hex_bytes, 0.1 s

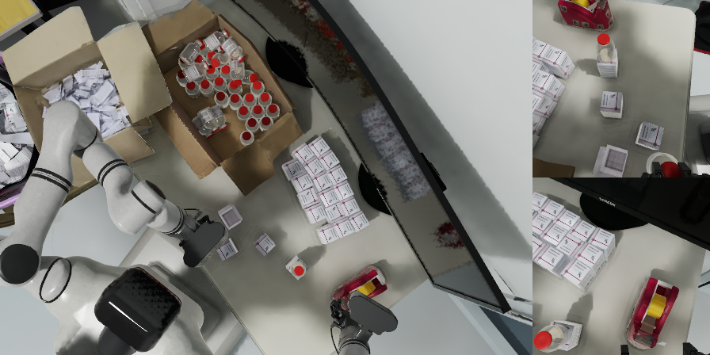R 195 1202 -200, 14 97 22, 85 0 -52, 62. L -134 1194 -34, 23 95 -21, -67 0 -74, 21. Camera 1396, 0 100 9, 100 0 0

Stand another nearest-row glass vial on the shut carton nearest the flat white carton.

8008008008008008000008387FC85B8007F37FCD42
